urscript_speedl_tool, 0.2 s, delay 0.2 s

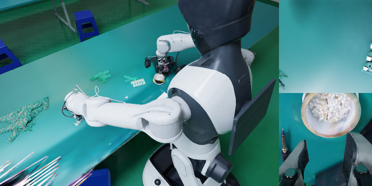R 159 893 986, 0 100 0, -1 0 100, 40. L -465 965 641, -40 88 26, 75 48 -46, 119. Camera 999, 0 76 65, 100 0 0

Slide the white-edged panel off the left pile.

speedl(in_tool([0.000, 0.000, 0.000, 0.00, 0.00, 0.00]), a=5) # right
rq_move(169) # right
speedl(in_tool([0.001, 0.023, -0.006, -0.09, 0.01, -0.01]), a=5) # left
rq_move(0) # left
